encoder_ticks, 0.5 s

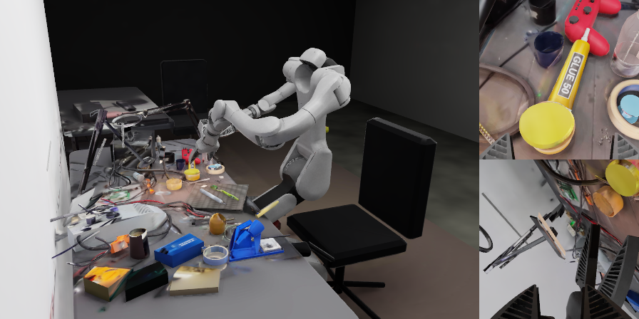R joints -170 -40 45 -119 175 -43 2, 329 -339 221, 88 44 -18, -40 49 -77, 39. L joints 26 13 72 -99 -53 63 -9, 427 -274 112, 10 -64 -76, -99 -14 -1, 86. Camera 915 1625 826, -32 -88 -34, -94 34 0
109,1596,2557,696,4040,1562,2076,39,2342,2191,2865,923,1444,2765,1946,86

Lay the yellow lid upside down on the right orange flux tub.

109,1596,2557,696,4040,1562,2076,40,2342,2192,2865,923,1441,2768,1946,88
